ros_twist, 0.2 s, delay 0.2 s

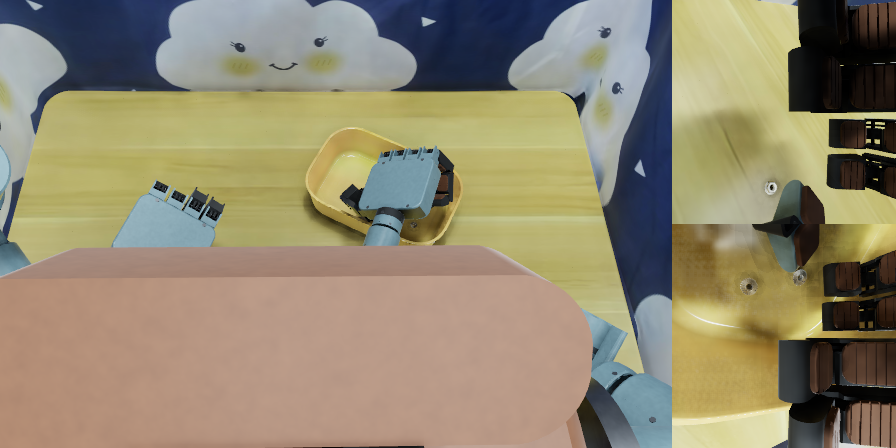R 468 -156 21, -7 -42 -90, -76 61 -23, 19, tips -72 -79 102, -72 -107 109, -50 -117 107, -14 -82 62, 5 -92 54. L 359 185 83, 16 30 -94, 99 -2 16, 20, tips -72 82 100, -70 108 105, -48 121 106, -12 82 60, 8 91 52. Camera 8 -14 846, 44 -2 -90, -1 -100 1

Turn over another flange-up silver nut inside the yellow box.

right_twist: {linear: {x: -0.002, y: -0.012, z: 0.001}, angular: {x: 0.00, y: 0.00, z: 0.00}}
right_gripper: {position: 0.019}
right_thumb: {thumb_x: 0.000, thumb_y: 0.000, thumb_z: 0.000}
right_index: {index_x: 0.000, index_y: 0.000, index_z: 0.000}
right_middle: {middle_x: 0.000, middle_y: 0.000, middle_z: 0.000}
right_ring: {ring_x: 0.000, ring_y: 0.000, ring_z: 0.000}
right_little: {little_x: 0.000, little_y: 0.000, little_z: 0.000}
left_twist: {linear: {x: 0.000, y: 0.000, z: 0.000}, angular: {x: 0.00, y: 0.00, z: 0.00}}
left_gripper: {position: 0.021}
left_thumb: {thumb_x: 0.000, thumb_y: 0.000, thumb_z: 0.000}
left_index: {index_x: 0.000, index_y: 0.000, index_z: 0.000}
left_middle: {middle_x: 0.000, middle_y: 0.000, middle_z: 0.000}
left_ring: {ring_x: 0.000, ring_y: 0.000, ring_z: 0.000}
left_little: {little_x: 0.000, little_y: 0.000, little_z: 0.000}
